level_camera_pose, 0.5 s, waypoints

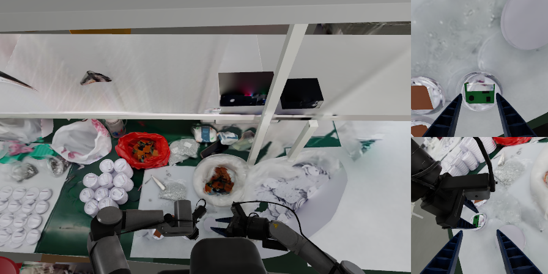R 35 1184 202, -89 43 17, 41 57 71, 49. L -95 1270 184, 0 100 1, 78 1 -63, 48. Camera 1299, -1 88 47, 100 1 0
R509796300411543517541557571049 L476818296500600501578501437048

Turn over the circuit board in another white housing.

L476819296499600501577501437048
